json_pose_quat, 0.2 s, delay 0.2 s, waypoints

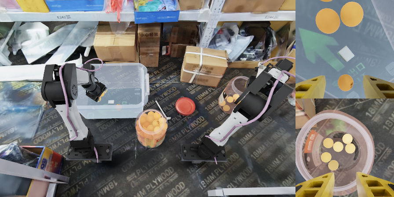R 320 -551 255, 45 -14 -88, -27 -96 2, 26. L 338 271 128, 21 -14 -97, 80 -54 25, 44. Camera -197 -12 1011, 50 1 -86, 1 -100 0
{"right": {"position": [0.320, -0.551, 0.255], "rotation": [0.043, 0.962, -0.128, 0.239], "gripper": 0.026}, "left": {"position": [0.338, 0.271, 0.128], "rotation": [0.111, 0.877, 0.464, 0.061], "gripper": 0.044}}

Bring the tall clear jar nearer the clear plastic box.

{"right": {"position": [0.320, -0.571, 0.259], "rotation": [0.030, 0.961, -0.106, 0.252], "gripper": 0.027}, "left": {"position": [0.338, 0.272, 0.128], "rotation": [0.109, 0.879, 0.461, 0.062]}}
